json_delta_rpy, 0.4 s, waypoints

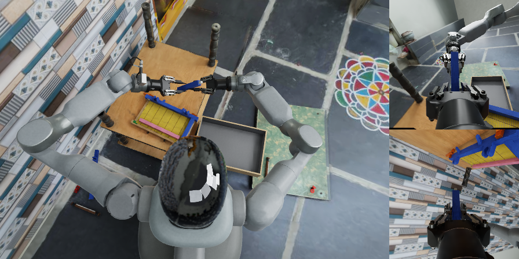R 526 62 613, -16 99 -4, -94 -16 -29, 22. L 527 83 598, 28 -86 -44, -95 -16 -28, 34. Camera -41 0 1533, 36 2 -93, 9 -100 2

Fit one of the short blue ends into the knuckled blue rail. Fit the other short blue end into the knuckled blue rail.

{"right": {"position": {"x": 0.2, "y": -0.3, "z": -0.1}, "rotation": {"roll": 0.0, "pitch": -0.1, "yaw": 0.0}, "grip": 0.00}, "left": {"position": {"x": -4.6, "y": 28.4, "z": 18.7}, "rotation": {"roll": 0.0, "pitch": -3.0, "yaw": 2.7}, "grip": 0.37}}
